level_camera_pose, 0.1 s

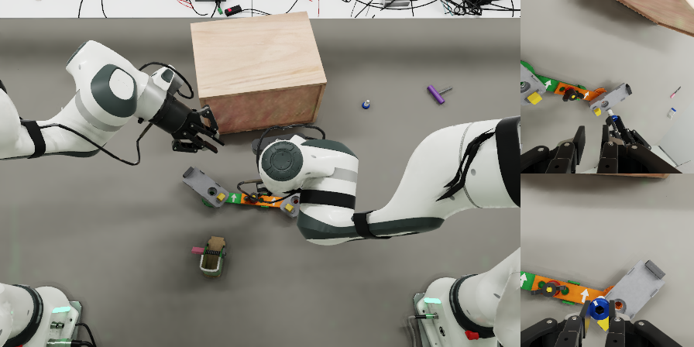R 80 900 354, 9 96 25, 98 -13 13, 24. L -91 808 426, 69 71 -17, 68 -54 49, 23. Camera 1028, 2 92 40, 100 -2 0
R520725339509596525598487513024 L477702357569571483568446549023

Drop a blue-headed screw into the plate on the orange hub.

R524730338514598512598485510000 L476702356569571483568446549023
